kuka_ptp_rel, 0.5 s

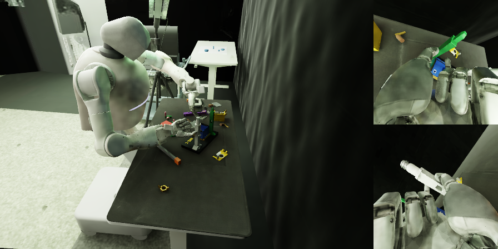R joints 24 -26 28 88 85 39 -7, 453 -79 141, 81 -47 36, -41 -88 -25, 26, tips -51 -78 195, -49 -112 195, -28 -80 96, -7 -84 89, 10 -90 78. L joints 66 -47 12 90 132 -40 6, 509 78 149, 85 -40 -35, -48 -85 -20, 31, tips -44 74 195, -42 112 194, -26 77 97, -6 79 93, 13 85 83. Camera 473 -1095 816, -6 84 -53, 100 7 0

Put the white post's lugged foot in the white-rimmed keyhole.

R: PTP_REL {A1 -0.02, A2 0.12, A3 0.06, A4 -0.47, A5 -0.03, A6 0.19, A7 -0.80}
R: GRIP(44.2)
R: SET_thumb({thumb_x -4.3, thumb_y 8.1, thumb_z 2.6})
R: SET_index({index_x -3.7, index_y -8.0, index_z 2.3})
L: GRIP(33.5)
